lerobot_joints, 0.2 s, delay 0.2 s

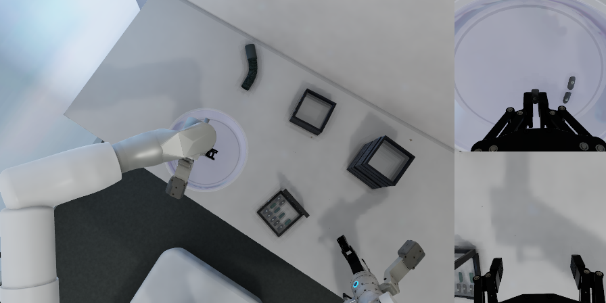R joints 52 54 -54 -105 143 27 -73, 469 -225 98, 36 12 -93, -30 -92 -24, 72. L joints -100 36 121 -74 14 -43 -57, 488 229 44, 2 1 -100, -12 99 0, 6. Camera 397 95 1158, 11 7 -99, 53 -85 0
{"right_j1.pos": 51.7, "right_j2.pos": 53.7, "right_j3.pos": -53.9, "right_j4.pos": -105.0, "right_j5.pos": 142.8, "right_j6.pos": 27.1, "right_j7.pos": -72.8, "right_grip.pos": 100, "left_j1.pos": -99.9, "left_j2.pos": 35.6, "left_j3.pos": 120.9, "left_j4.pos": -73.9, "left_j5.pos": 14.3, "left_j6.pos": -42.9, "left_j7.pos": -56.5, "left_grip.pos": 9}

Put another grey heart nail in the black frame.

{"right_j1.pos": 51.7, "right_j2.pos": 53.7, "right_j3.pos": -53.9, "right_j4.pos": -105.0, "right_j5.pos": 142.8, "right_j6.pos": 27.1, "right_j7.pos": -72.8, "right_grip.pos": 100, "left_j1.pos": -102.2, "left_j2.pos": 30.3, "left_j3.pos": 119.2, "left_j4.pos": -77.2, "left_j5.pos": 12.2, "left_j6.pos": -41.4, "left_j7.pos": -59.3, "left_grip.pos": 5}
